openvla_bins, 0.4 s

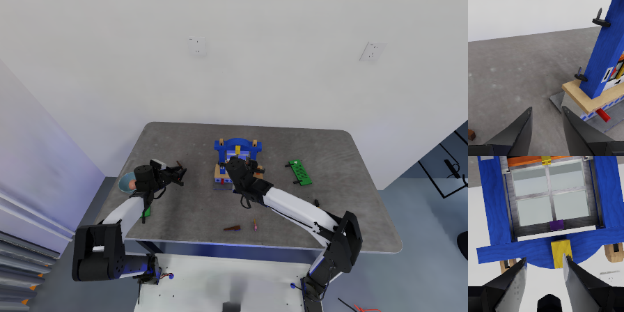R 33 5 785, 1 -49 87, -98 -18 -9, 32. L -232 60 868, 54 -37 75, 83 33 -44, 27. Camera 890, 1 -64 -77

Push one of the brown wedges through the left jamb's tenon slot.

145 135 122 105 98 165 92 121 129 158 107 90 92 79
